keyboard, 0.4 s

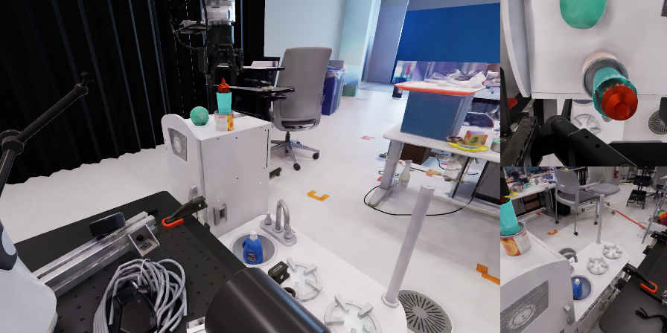R -85 102 803, 0 100 1, 73 -1 68, 83. Camera 619, 0 43 90, 100 0 0

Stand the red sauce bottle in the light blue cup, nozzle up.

> r54 z4
